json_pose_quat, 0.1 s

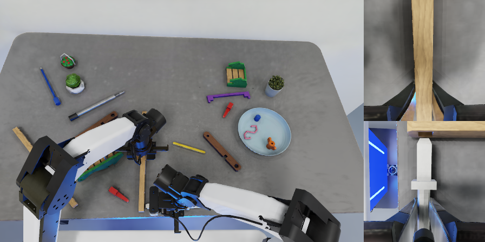R 153 -24 14, -1 25 -97, 100 3 0, 13. L 308 65 16, 0 -1 -100, 4 -100 1, 16. Camera 3 -1 842, 48 -7 -88, -1 -100 8
{"right": {"position": [0.153, -0.024, 0.014], "rotation": [0.091, -0.693, -0.710, -0.087], "gripper": 0.013}, "left": {"position": [0.308, 0.065, 0.016], "rotation": [0.003, 1.000, 0.018, -0.002], "gripper": 0.016}}

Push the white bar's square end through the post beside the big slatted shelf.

{"right": {"position": [0.152, -0.017, 0.015], "rotation": [0.092, -0.690, -0.713, -0.087], "gripper": 0.000}, "left": {"rotation": [0.002, 1.000, 0.018, -0.003], "gripper": 0.000}}
